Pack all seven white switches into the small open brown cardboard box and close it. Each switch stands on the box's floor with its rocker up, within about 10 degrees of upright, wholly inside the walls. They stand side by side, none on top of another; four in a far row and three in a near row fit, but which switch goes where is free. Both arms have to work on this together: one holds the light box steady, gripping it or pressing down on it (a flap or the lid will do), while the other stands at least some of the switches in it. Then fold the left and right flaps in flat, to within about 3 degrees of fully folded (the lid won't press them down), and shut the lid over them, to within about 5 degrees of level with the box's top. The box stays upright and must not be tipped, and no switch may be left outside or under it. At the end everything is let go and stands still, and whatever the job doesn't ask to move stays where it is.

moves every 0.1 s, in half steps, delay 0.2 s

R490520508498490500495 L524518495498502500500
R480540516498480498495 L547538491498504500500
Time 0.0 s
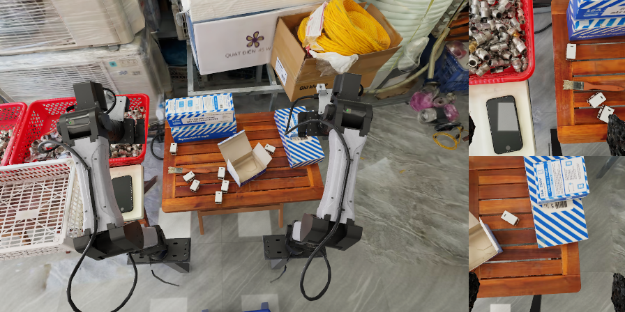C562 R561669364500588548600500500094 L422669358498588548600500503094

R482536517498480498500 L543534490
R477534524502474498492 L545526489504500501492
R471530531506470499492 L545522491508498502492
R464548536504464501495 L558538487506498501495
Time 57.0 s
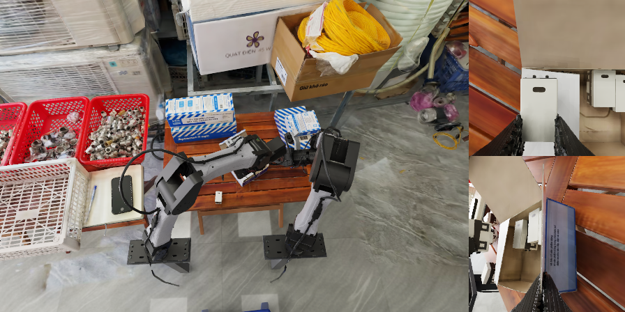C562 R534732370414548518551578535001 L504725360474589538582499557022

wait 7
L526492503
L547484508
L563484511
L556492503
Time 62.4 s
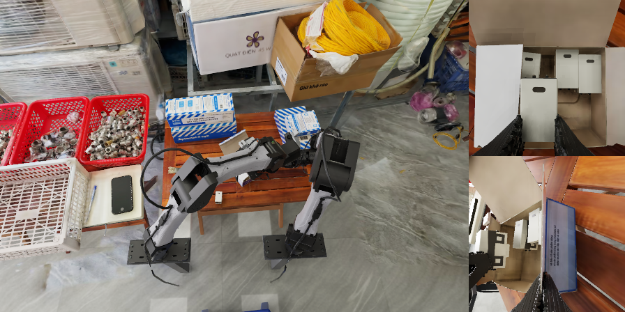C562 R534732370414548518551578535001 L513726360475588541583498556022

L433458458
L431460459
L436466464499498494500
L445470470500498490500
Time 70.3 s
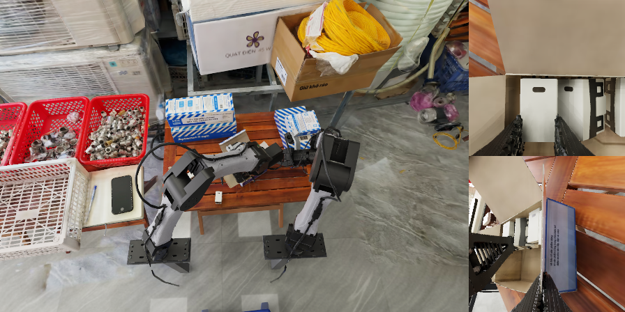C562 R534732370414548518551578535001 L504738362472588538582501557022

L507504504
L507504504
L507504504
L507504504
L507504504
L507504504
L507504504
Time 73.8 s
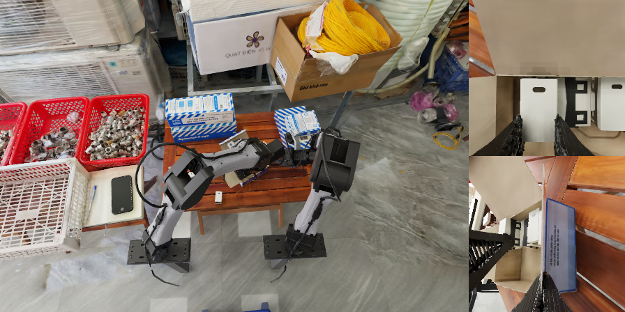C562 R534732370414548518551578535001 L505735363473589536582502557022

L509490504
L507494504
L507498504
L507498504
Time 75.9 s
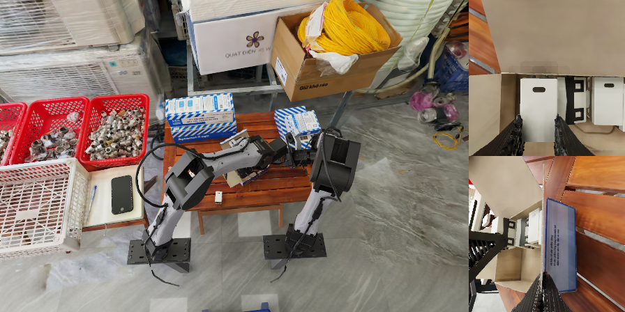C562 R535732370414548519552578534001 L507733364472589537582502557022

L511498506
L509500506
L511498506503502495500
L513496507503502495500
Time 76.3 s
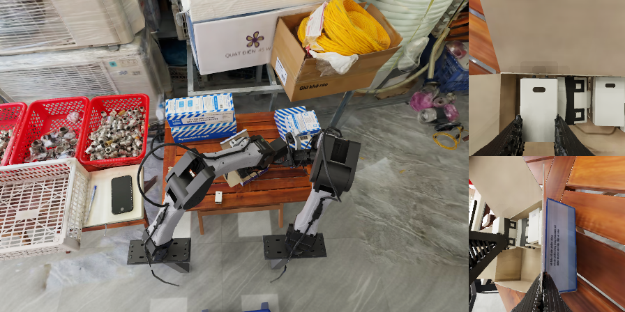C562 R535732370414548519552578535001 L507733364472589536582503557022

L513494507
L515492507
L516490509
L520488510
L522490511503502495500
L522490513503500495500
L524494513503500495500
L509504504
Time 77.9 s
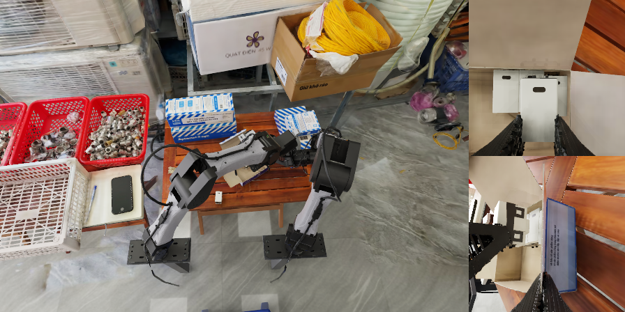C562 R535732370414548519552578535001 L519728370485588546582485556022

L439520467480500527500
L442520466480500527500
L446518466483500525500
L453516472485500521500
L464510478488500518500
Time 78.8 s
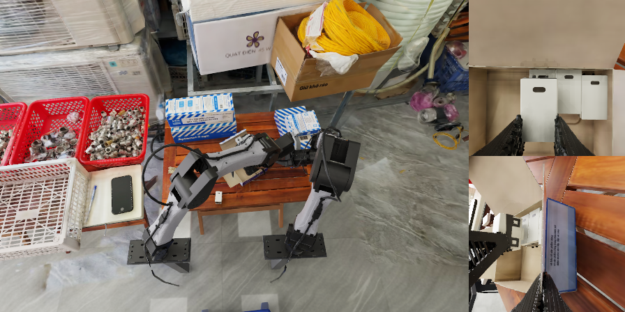C562 R535732370414548519552578535001 L512731366475589539583498556022

hold
hold
hold
hold
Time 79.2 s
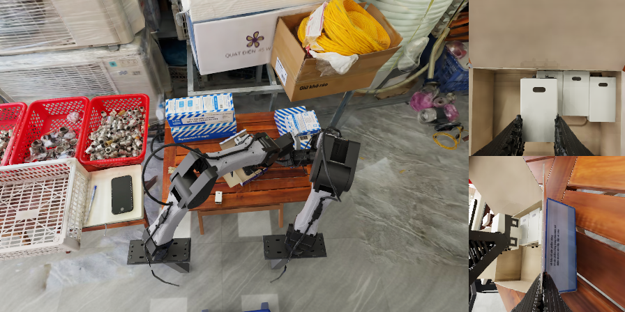C562 R535732370414548519552578535001 L512731366474589538583500556022

L502494500
L500488500
L489486492
L479484485
L469486481
L465486481
L479494492503500495500
L499494504508500489500
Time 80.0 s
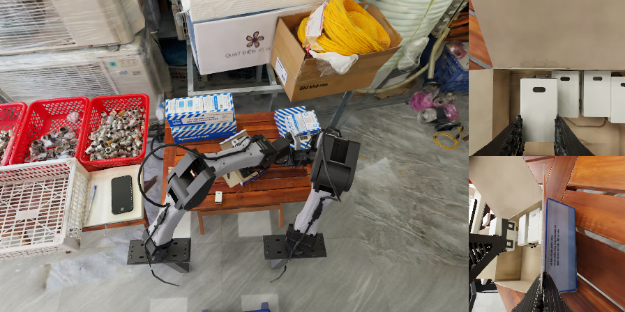C562 R535732370414548519552578535001 L506733362470589536583505556022

L516482513511500484500
L518480514511500484500
L518480514511500486500
L518480514511500486500
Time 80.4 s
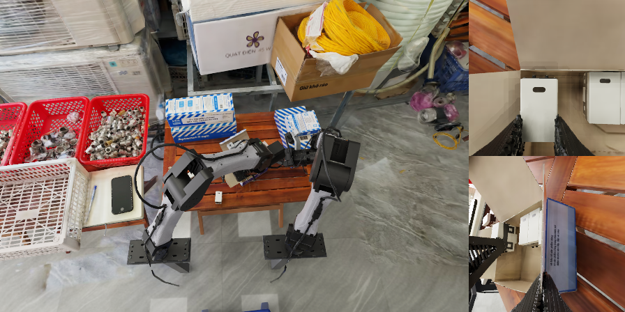C562 R535732370414548519552578535001 L503734361469589535583507556022

L518480514509500486500
L518480514509500486500
L518492514509500487500
L513502509506500491500
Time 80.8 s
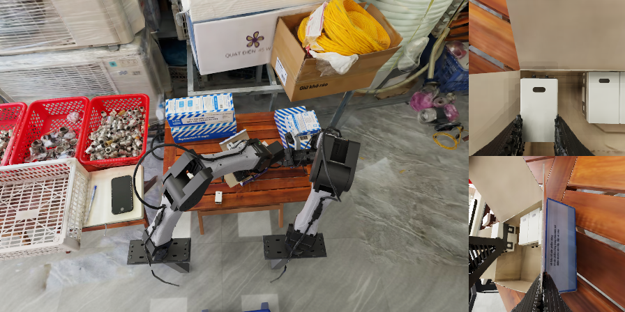C562 R535732370414548519552578535001 L504734361471589536583504556022

L507506506503500495500
L504512503
L503512505
L500516502
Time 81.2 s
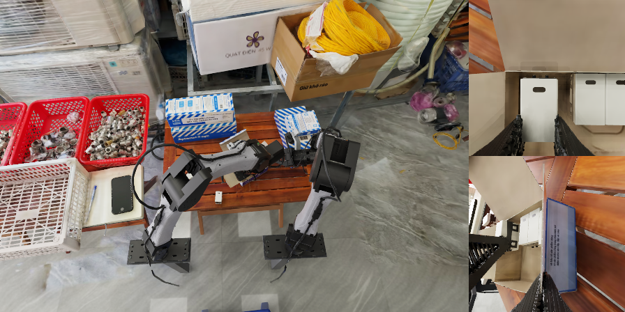C562 R535732370414548519552578535001 L505735362475589538583500556022

L500514502
L499516504
L499516506
L497518504
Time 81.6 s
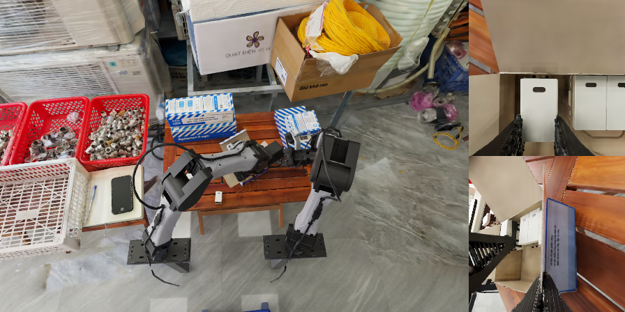C562 R535732370414548519552578535001 L505737363476589539583498556022

L496518501
L498516500
L498514500
L498514498
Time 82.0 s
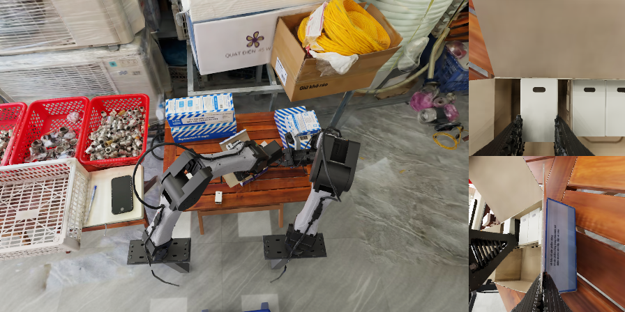C562 R535732370414548519552578535001 L505738364476589539583497556022

L498514498
L496514497
L496512497
L496512497
L496512497
L496510497
L498508498
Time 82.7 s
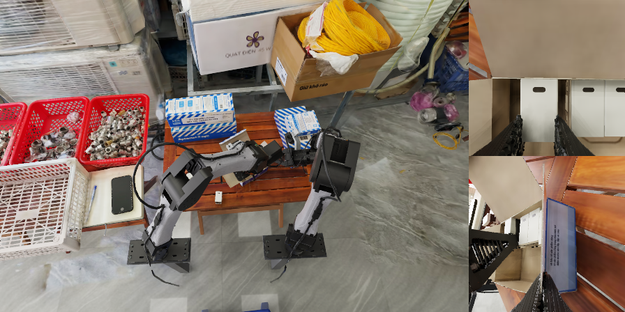C562 R535732370414548519552578535001 L505738364476589539583498556022

hold
hold
hold
hold
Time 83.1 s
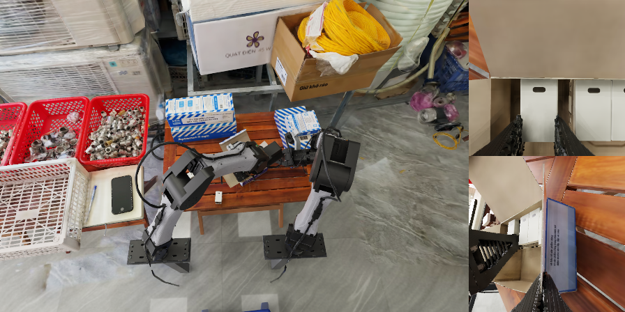C562 R535732370414548519552578535001 L505739364475589539583499556022

L500498500500500500514
L500498500500500500511
L500498500500500500507
hold
hold
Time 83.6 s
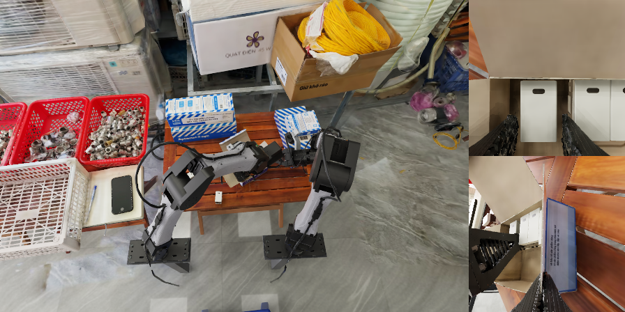C562 R535732370414548519552578535001 L505739364475589539583499556033

hold
L498494500
L498490500
L498482500
L498474500
L494452499
L490432498500502502500
L471432490496516499500
L452436484495532497500
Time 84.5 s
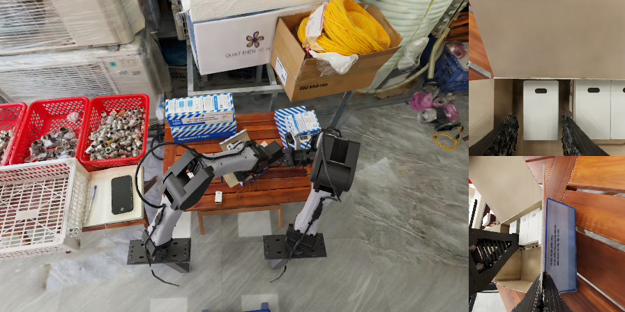C562 R535732370414548519552578535001 L504737363474589537583502555033

L433440476493544494500
L419448469490550498500
R504500503 L431460476491554494500
L449464481492558490500
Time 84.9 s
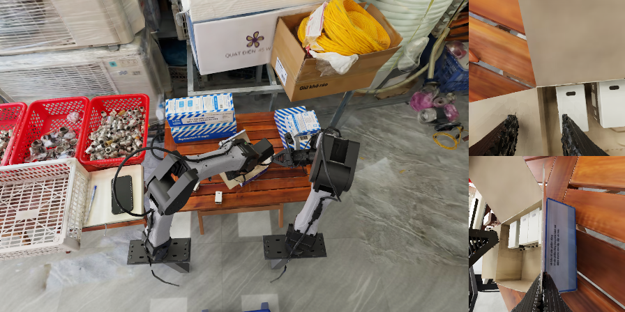C562 R534732370414548518551579534001 L493731359478591535590506542033

L457466483495560487500
L459466483495560487500
L457470483495562485500
L457472483495562485500
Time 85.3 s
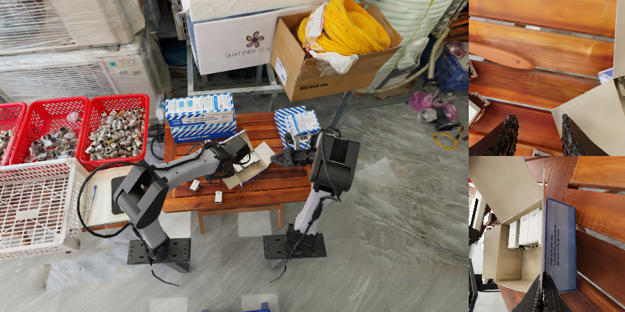C562 R534732370414548518551579534001 L478728353487594530599508515033

L457480481497562487500
L467484483497558487500
L480488488500550488500
L491494494501544486500
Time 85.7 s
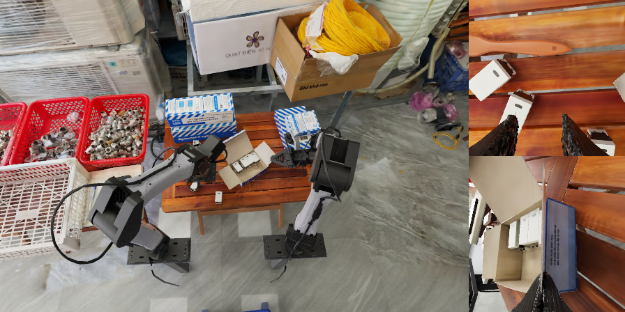C562 R534732370414548518551579534001 L468727349495597526600507493033

L497500495503540486500
L500500500505534487500
L504498503507528487500
L509492508509524486500
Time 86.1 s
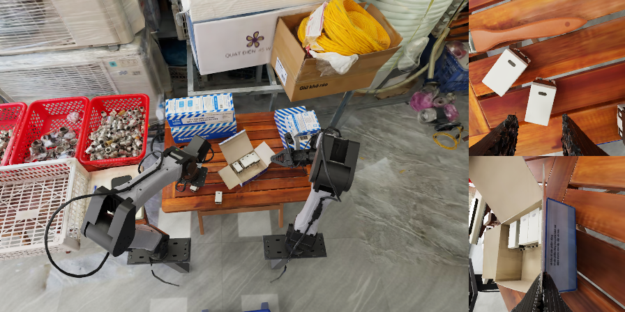C562 R534732370414548518551579534001 L463730346500598520597505476033

L512488511511518486500
L514490513511516486500
L514494513511516486500
L512498513511514486500
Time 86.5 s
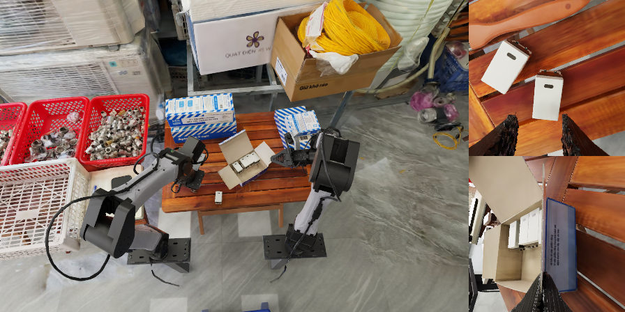C562 R534732370414548518551579534001 L461731345503598517595503468033

L514496513511512488500
L517490516513510488500
L521486519513506486500
L519486516513504488500
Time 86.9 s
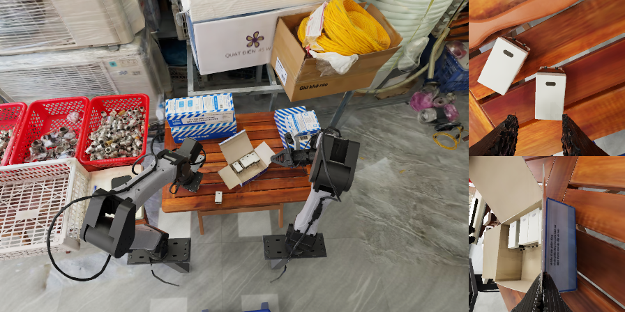C562 R534732370414548518551579534001 L461733345504599516593502463033

L517486516513502488500
L517486516513502488500
L516486513510502490500
L512490511508502491500
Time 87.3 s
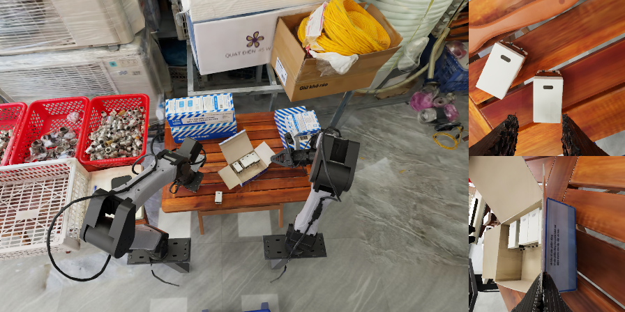C562 R534732370414548518551579534001 L461733346506598518592501462033

L507494506505500495500
hold
hold
hold
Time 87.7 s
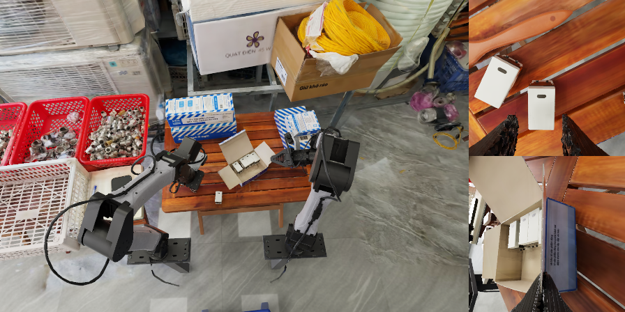C562 R534732370414548518551579534001 L463731347510597521592499461033

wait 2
L498518498
L499536494
L499532496
L502518500
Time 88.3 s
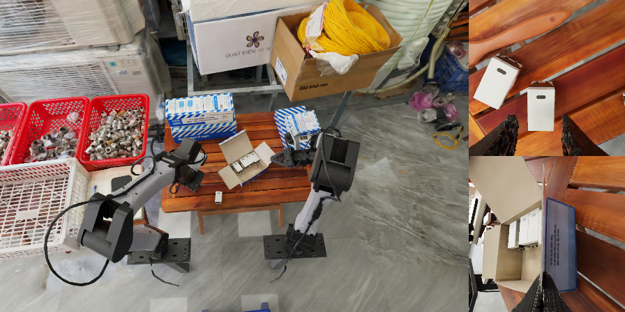C562 R534732370414548518551579534001 L463733346510597521592499461033

L506504509
L505504507
L502506502
L502506500
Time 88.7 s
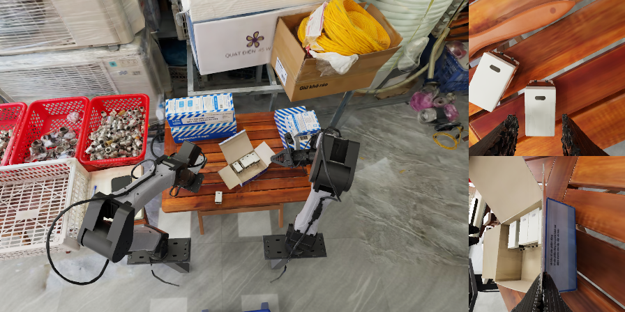C562 R534732370414548518551579534001 L463735346510597522592499461033

L502518500
L500532500
L498536498
L498534498
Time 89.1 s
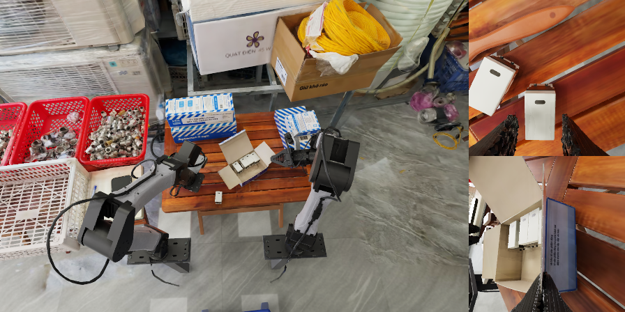C562 R534732370414548518551579534001 L463737346511597522592499461033

L502520502
L501512504
L499506504
L498506502
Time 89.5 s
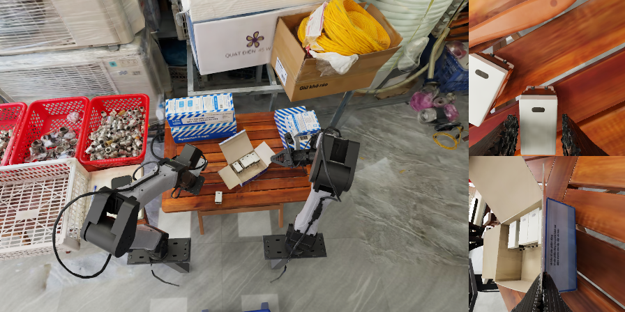C562 R534732370414548518551579534001 L463740346510597522592499461033

L498506498
L498506498
L498504498498500502483
L496502499500500502483
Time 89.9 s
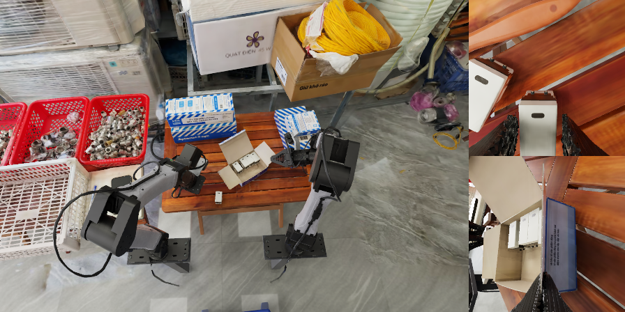C562 R534732370414548518551579535001 L463741346510597522592499461029

L498500500500500502490
L498500500500500502494
L498500500500500502494
L498500500500500502494
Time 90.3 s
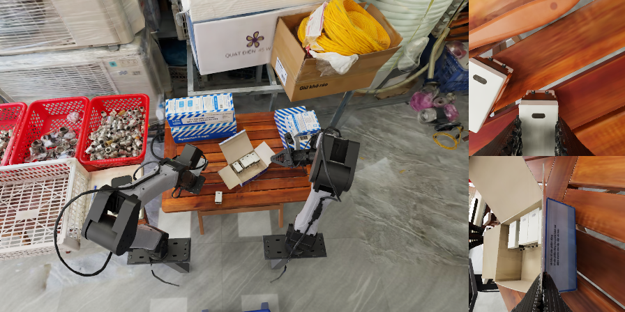C562 R534732370414548518551579535001 L463741346510597522592499461022

L498478500500500500504
L498454500
L510432502500494500500
L523410509502488498500
L548406516504474499500
L566414518502462500500
L572434517498454502500
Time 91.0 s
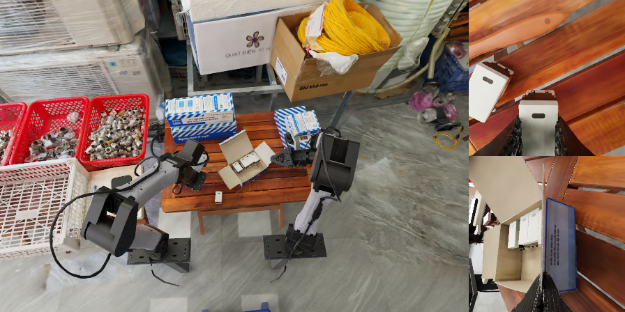C562 R534732370414548518551579535001 L467732349511597523593498464022

L566454516495448503500
L543472511495454505500
L545472511497454505500
L552468517497452504500
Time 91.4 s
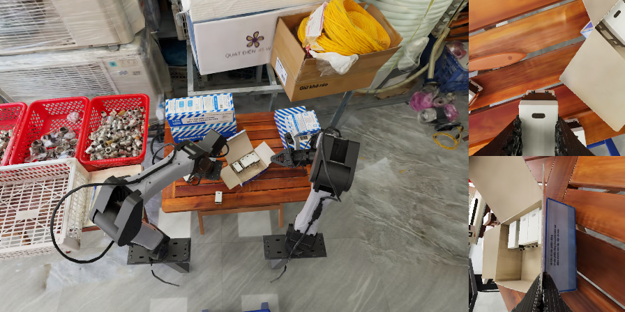C562 R534732370414548518551579535001 L482724352508597524598497481022

L549470518499460504500
L551472519499458504500
L552476517499456506500
L546478514499460506500
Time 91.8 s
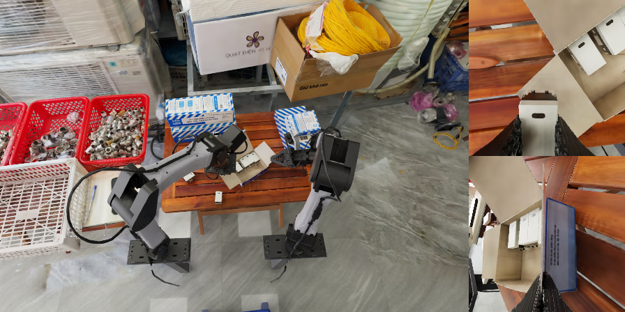C562 R534732370414548518551579535001 L492721355504597524600496500022

L550482514499460506500
L550482514499458506500
L544484515501462506500
L549490512498460508500
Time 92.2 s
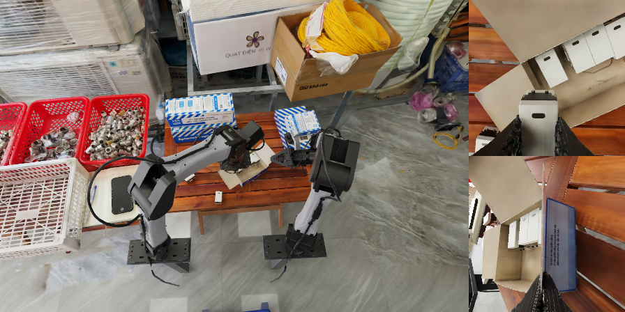C562 R534732370414548518551579535001 L504720359500597523598496518022

L545494509498460510500
L543494511498462510500
L530504504498466510500
L514508501498470512500
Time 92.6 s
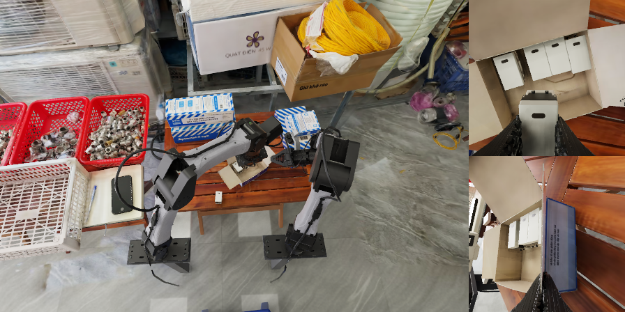C562 R534732370414548518551579535001 L516720363497597523593494535022

L508508502498474512500
L506506501498478510500
L502504498498482510500
L495500495498486510500
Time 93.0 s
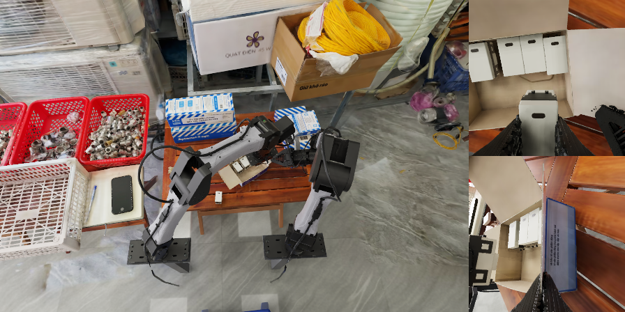C562 R534732370414548518551579535001 L522723365494598521588495547022

L493502494498490510500
L491506494498490510500
L493508494500490510500
L495510495500490510500
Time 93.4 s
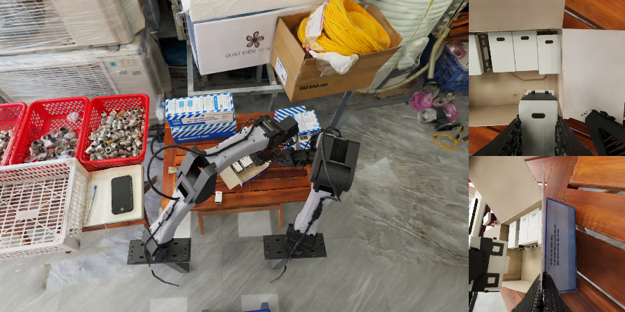C562 R534732370414548518551579535001 L524724366493598521585495553022

L495508495500492510500
L491502496500496510500
L486496497500498510500
L484492497500498510500
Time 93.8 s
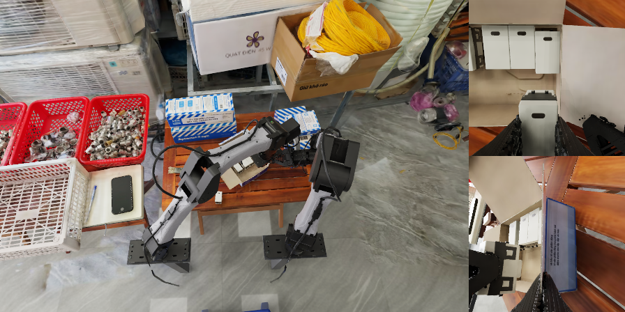C562 R534732370414548518551579535001 L525726365492598520583495556022

L484492497500500510500
L485494495500500510500
L485498495498500510500
L489500494498500508500
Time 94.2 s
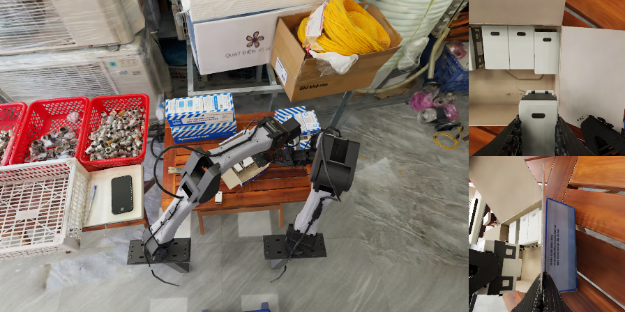C562 R534732370414548518551579535001 L524725366491597520582496556022

L495500497
L496500497
hold
hold
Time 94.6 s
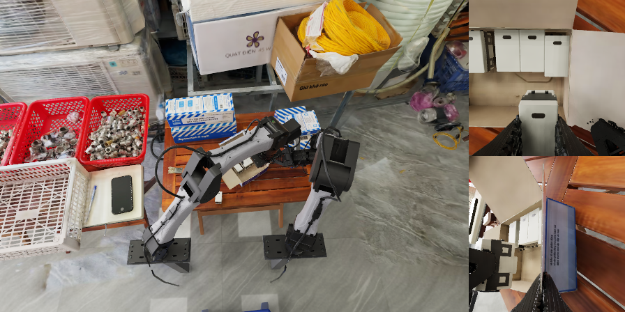C562 R534732370414548518551579535001 L523725365487597520583500556022

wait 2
L502510500
L504522501
L504522501
L504520501
L505514503
L506514501
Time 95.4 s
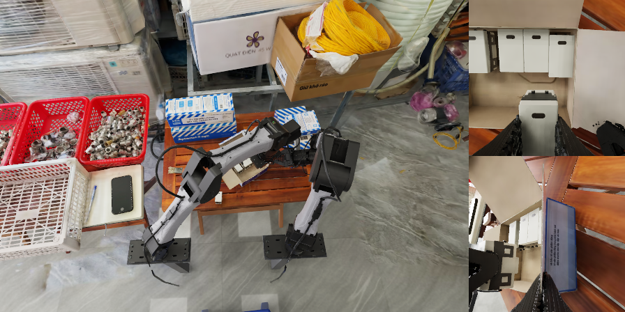C562 R534732370414548518551579535001 L523727365486597519583501557022

L506512501
L505512503
L507518504
L505526503
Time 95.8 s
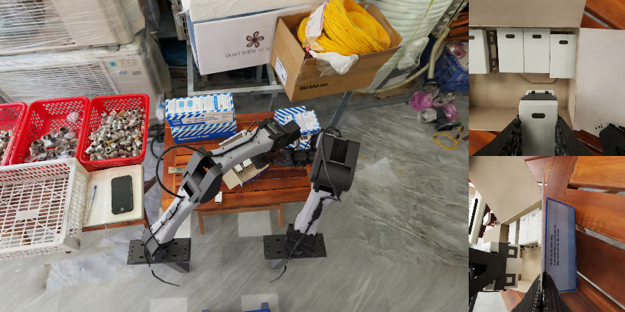C562 R534732370414548518551579535001 L523728364486597519583501556022

L504534503
L505532503
L507520506
L507516506
